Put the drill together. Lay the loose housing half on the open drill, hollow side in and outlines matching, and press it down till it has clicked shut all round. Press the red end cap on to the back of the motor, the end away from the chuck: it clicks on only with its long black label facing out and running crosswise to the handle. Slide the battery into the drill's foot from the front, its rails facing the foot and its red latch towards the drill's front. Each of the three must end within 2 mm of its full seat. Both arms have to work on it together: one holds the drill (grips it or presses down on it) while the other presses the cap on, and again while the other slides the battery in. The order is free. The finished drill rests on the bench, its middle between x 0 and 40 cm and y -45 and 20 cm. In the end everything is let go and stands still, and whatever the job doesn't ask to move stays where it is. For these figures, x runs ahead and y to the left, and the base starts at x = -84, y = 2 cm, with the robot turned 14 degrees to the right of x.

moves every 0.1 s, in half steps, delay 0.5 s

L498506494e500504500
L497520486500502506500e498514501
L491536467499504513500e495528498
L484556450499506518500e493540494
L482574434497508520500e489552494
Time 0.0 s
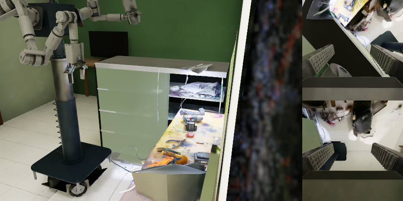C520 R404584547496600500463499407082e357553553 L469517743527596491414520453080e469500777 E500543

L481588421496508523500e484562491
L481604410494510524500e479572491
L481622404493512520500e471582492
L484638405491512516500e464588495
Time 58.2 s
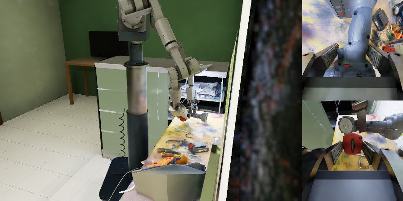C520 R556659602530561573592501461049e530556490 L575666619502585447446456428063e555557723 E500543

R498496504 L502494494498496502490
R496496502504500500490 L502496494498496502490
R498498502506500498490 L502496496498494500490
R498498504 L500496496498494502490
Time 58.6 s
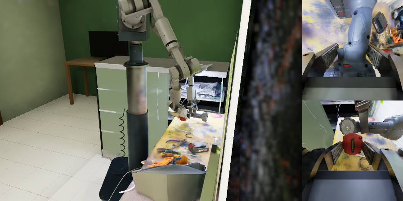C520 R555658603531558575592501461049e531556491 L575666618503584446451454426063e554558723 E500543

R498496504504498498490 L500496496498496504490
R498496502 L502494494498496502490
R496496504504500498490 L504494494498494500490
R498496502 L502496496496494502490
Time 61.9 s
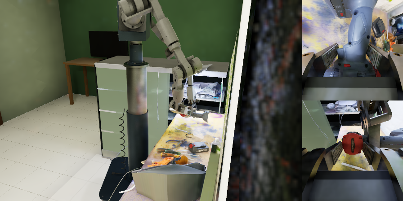C520 R558657616531551580593501463049e536558503 L575665617505583445458451423063e551560724 E500543

R500502504
R500502506
R500502506
hold
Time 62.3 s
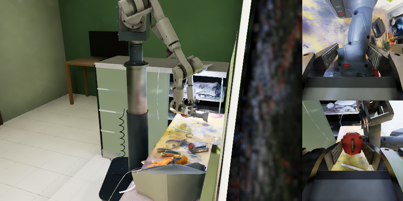C520 R559657617531551580593502463049e536558504 L575665617505583445459451423063e551560724 E500543

hold
hold
hold
hold
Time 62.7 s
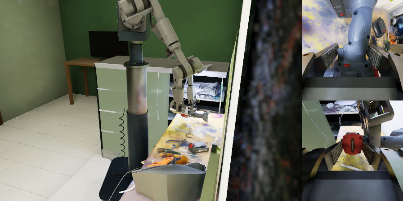C520 R559658618531551580593502463049e536559505 L575666618505584445459452423063e551560724 E500543

R495494492500500500514
R491488483500500500510
R492486476500500500509
R492486476
R495492484 L500502504
R498486494
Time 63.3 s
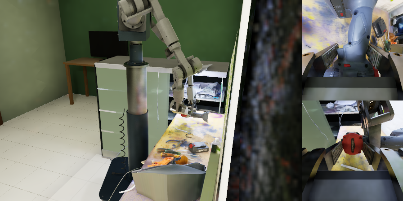C520 R559657617531551580593502463049e536558504 L575665618505583445459451423063e551560724 E500543

R500476500
R502472500
R500482500
R500494498
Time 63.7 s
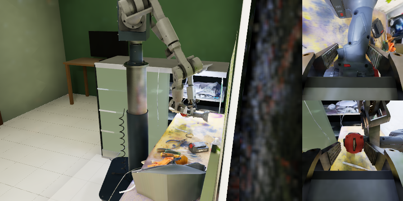C520 R556655614531551580593502463056e535557499 L575664616505583444459450423063e551560724 E500543

hold
hold
hold
hold
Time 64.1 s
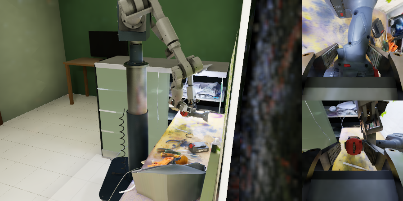C520 R556649614531551580593502463056e534556495 L575664616505583444459450423063e551560724 E500543

R504500502502504500500e490506499
R516502499506514500500e466522498
R527510488510530501500e434538496
R536522466510542503500e401548494
R540536431508552505500e377550494
R537552389504560506500e360544497
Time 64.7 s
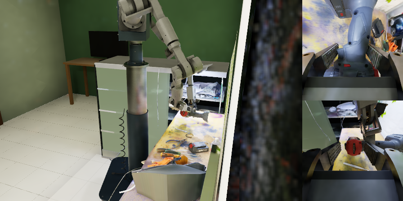C520 R557650614532551580593502462056e531558495 L575664616505583444459450423063e551560724 E500543

R521568348498564506500e352534501
R493580318490564507500e352522505
R468578310484558507500e364508508
R448568317485550509500e380500507
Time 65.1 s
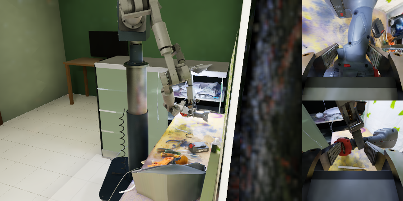C520 R566653606554545571577506437056e513565494 L575664617505583444459450423063e551560724 E500543

R446550349486536507500e408494506
R460530408490522505500e446494505
R482512467496508502500e480498503
R498502496
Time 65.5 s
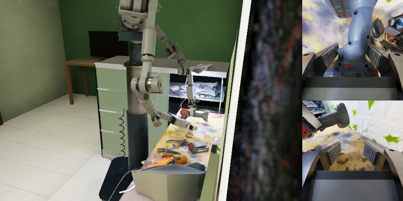C520 R567668569578551536540503408056e485570495 L575664617505583444459450423063e551560724 E500543

hold
hold
hold
Le500500498
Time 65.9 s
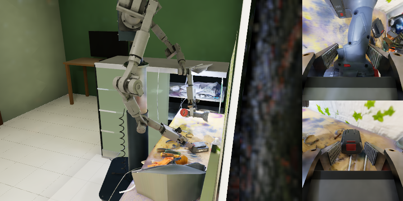C520 R559676547581556517523497403056e470570496 L575664616505583444459450423063e551560724 E500543

L502498496498494504490e500500498
L501494490497484510490e498502496
L503488484495478516490e496504494
L505486480493472520490e494506492
L504484476492466525490e492506493
L504482474492464527490e489506491
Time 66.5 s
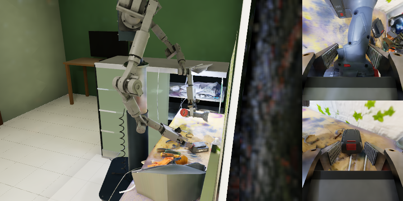C520 R559676547581556517523497403056e470570496 L575664616505583444461450423063e551561724 E500543

L506480472490458531490e489508491
L506478470488454535490e489508491
L506478470488454539490e487508489
L506476470489452541490e487508489
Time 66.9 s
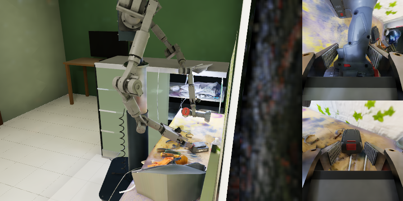C520 R559676547581556517523497403056e470570496 L576661612505581441487442420063e549561723 E500543

L506476470487450543490e485508489
L506476472487452543490e485510489
L506476474489452545490e485508489
L506478474487452545490e485508489
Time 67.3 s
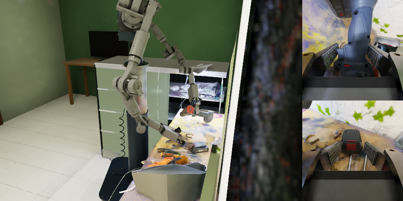C520 R559676547581556517523497403056e470570496 L577657606505577436530438428063e547563721 E500543

L506480476487454545490e485508491
L505480478489456545490e485508489
L505480480489458543490e485508491
L505484482488464539490e487506491
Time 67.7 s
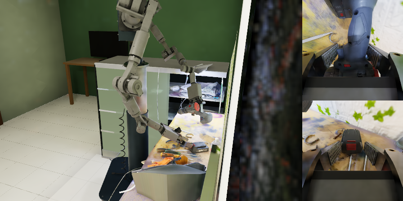C520 R559676547581556517523497403056e470570496 L578652599505573432574451453063e544565718 E500543

L505488486490468537490e489506491
L503488488492470533490e490504493
L503488488492474529490e492504495
L501492492493480522490e494504494
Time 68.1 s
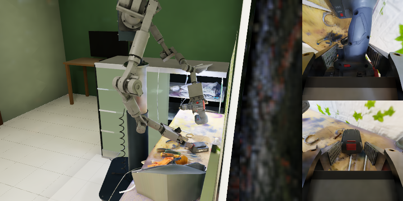C520 R559676547581556517523497403056e470570496 L580647594506568427597478487063e541566716 E500543

L502494494497486516490e494502496
L500498496499494508490e498502496
Le498500500
hold
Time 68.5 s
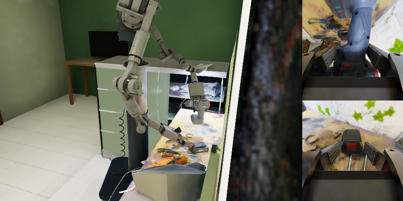C520 R559676547581556517523497403056e470570496 L581645592506565424599503511063e539567714 E500543

hold
hold
hold
R500500500500500500525
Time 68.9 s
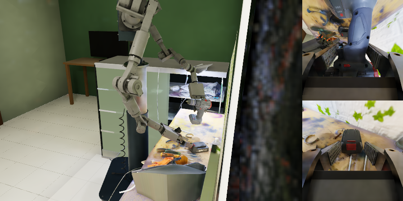C520 R559676547581556517523497403056e470570496 L581644591506564423598511517063e538568713 E500543

R500500500500500500525
R500500500500500500518
R500500500500500500505
hold
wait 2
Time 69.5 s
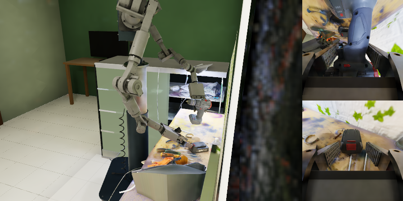C520 R559676547581556517523497403075e470570496 L581644591506564423598511517063e538568713 E500543

R506508504
R515518509
R517520511
R515516509
R514514507
R516510505
